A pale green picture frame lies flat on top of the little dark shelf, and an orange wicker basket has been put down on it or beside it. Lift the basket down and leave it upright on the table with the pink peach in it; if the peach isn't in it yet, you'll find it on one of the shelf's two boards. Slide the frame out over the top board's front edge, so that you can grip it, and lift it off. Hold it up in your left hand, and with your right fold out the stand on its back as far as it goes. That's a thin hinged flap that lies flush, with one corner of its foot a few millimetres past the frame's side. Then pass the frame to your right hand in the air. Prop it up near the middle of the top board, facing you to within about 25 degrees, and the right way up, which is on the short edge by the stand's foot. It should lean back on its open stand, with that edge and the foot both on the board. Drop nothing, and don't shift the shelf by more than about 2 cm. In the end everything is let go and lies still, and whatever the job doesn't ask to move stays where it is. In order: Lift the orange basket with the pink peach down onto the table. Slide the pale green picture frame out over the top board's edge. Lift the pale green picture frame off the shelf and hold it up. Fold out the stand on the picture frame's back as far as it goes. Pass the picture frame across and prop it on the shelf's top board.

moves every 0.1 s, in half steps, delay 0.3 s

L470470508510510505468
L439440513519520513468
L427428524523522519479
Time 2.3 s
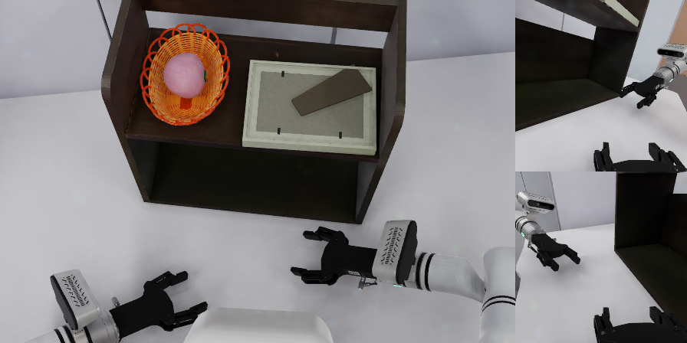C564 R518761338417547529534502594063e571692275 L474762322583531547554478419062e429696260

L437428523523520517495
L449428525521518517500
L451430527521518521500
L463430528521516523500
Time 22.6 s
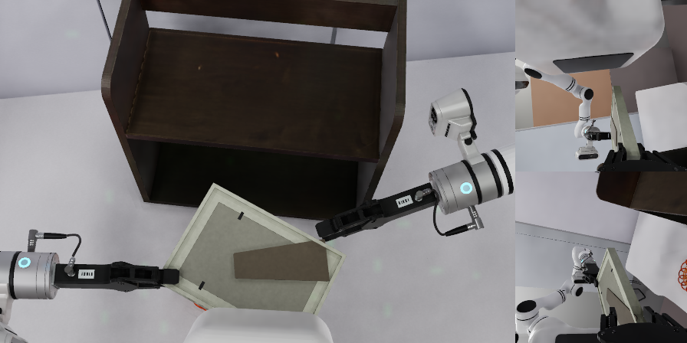C564 R519689319407527474521595523044e593673289 L475691306599510501490599513019e398680253

R504470496
R497474482
R492478468
R488474467
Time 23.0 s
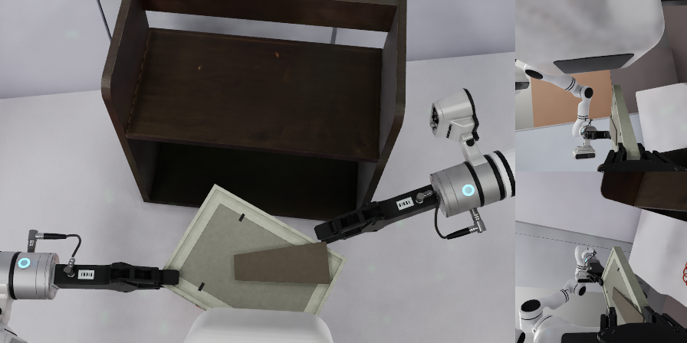C564 R519684318407526474520595523045e595672286 L475691306599510501490599513019e398680253

R484464471e517496481
R479456479e516490491
R479454483
R475454489
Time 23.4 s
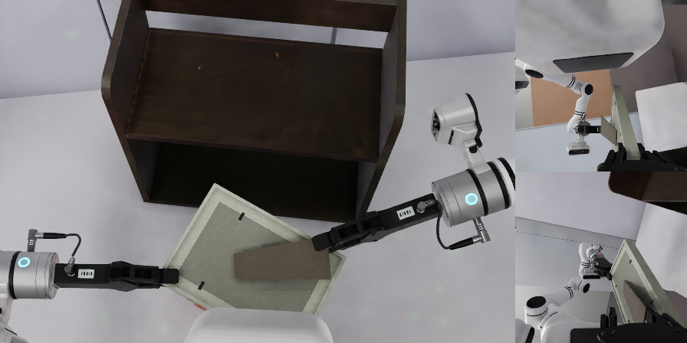C564 R516678311407526474520595523045e597673284 L475691306599510502490599513019e398680253

R474458491
R484476497
R496492500
R500496502
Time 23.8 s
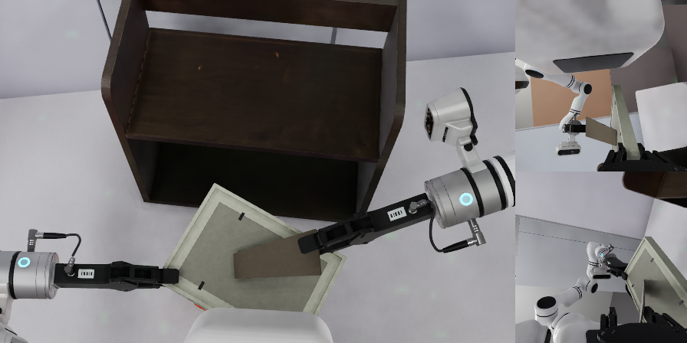C564 R511669308407526474520595522045e599671283 L475691306599510502490599513019e398680253

R500496500
R498496500
R500496502
R500496500
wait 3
R528498506
R559500513
R553506511
R524510505485508491500 L505480526488494509490
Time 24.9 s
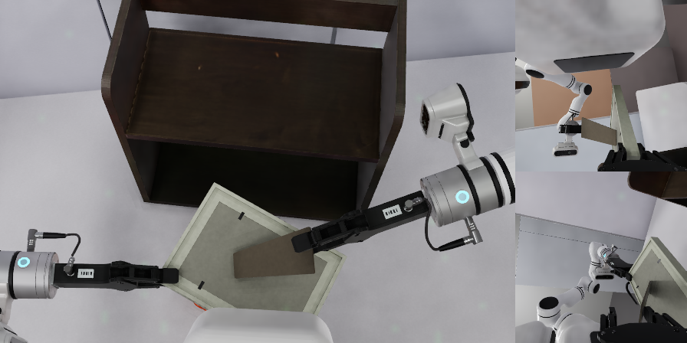C564 R513667309407525474519595524045e600670284 L475691306599510501490599513019e398680253

R506510504475516485500 L509466552477486517490
R502510506473520483500 L507462562479482523490
R502512506473520483500 L507466558479482523490
R502512506473520485500 L507470552481482523490
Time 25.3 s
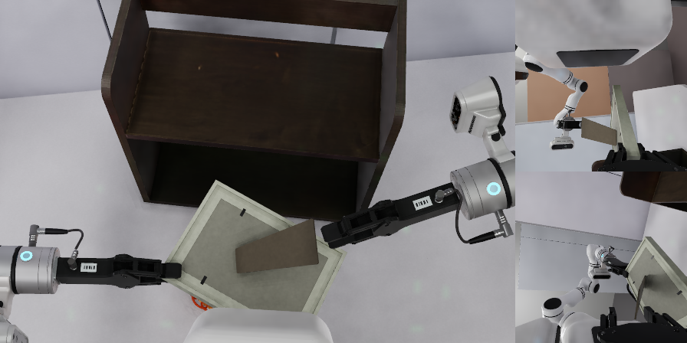C564 R519667311406527477524596513045e603667282 L477688311598517505483599502019e396677255

R502512506471522486500 L509472550481482523490
R502510506471522486500 L510474544481482523490
R502510508473520485500 L512474541483482523490
R502510508473522485500 L514476535483480525490
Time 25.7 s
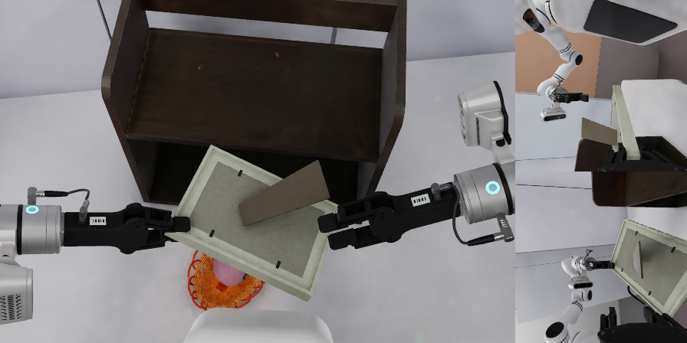C564 R519668313406532486534593488045e606665278 L479682322593533513469593481019e390667261

R500510508473522487500 L514476533483480525490
R500512508475522487500 L514478529485480525490e497428550
R501512510473522487500 L515478527485480523490e505426552
R503512510473524487500 L519478519487480523490
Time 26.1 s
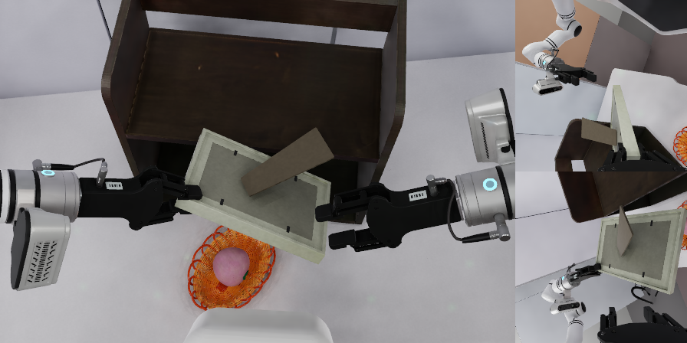C564 R518668314407537494537586464045e610661275 L482678329584551519459583461019e386653270

R503512510475524487500 L519480517487478525490
R501512510475524487500 L521480513489480525490
R501510512475524487500 L523480511491480524490
R501510512475524487500 L524482503491478524490
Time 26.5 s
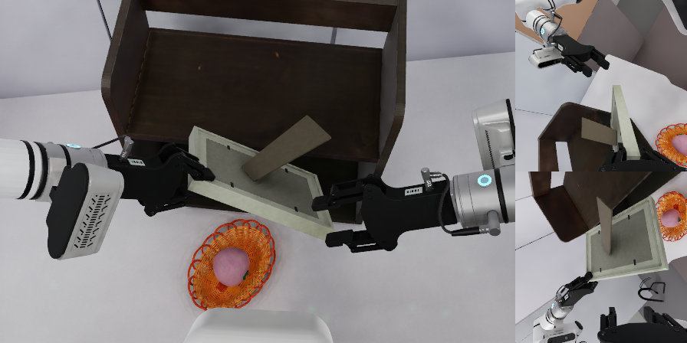C564 R518668316410543501534574441045e613656272 L485675332571567524456568442019e388637280

R501510514475524487500 L526482499491478524490
R499510514477526489500 L528482497491478524490
R499508514477526489500 L528482499491478523490
R499510512477526489500 L532484494489478523490
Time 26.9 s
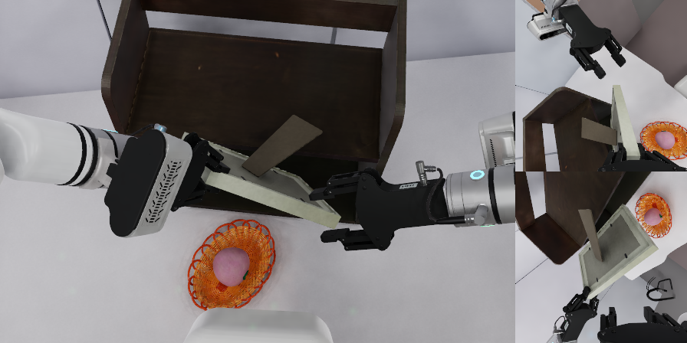C564 R517669319414550508526558422045e616649271 L489674332553580526457552427019e398621291

R499508514477526489500 L532486492487478523490
R499508514477526489500 L533486488487480523490
R499508516479526489500 L533488486487478523490
R503506510490514493500 L524494491493490512490
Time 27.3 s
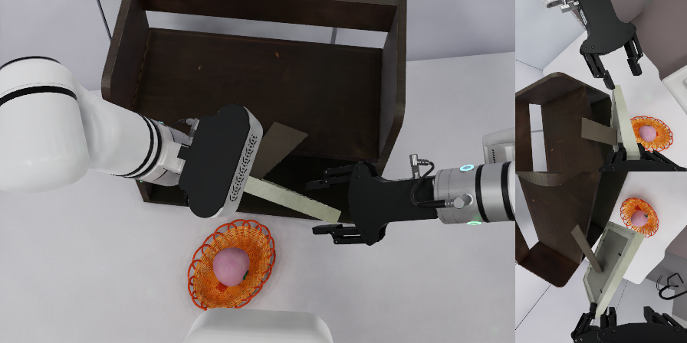C564 R515669321418555514513543411045e617641272 L493672331536590526464539416019e413610298

R503506510492512492500 L522494491495492510490
R501506510486516493500 L514496495491484515490
R501506510488516493500 L522494491491486515490
R502506508496508494500 L514498493494492508490
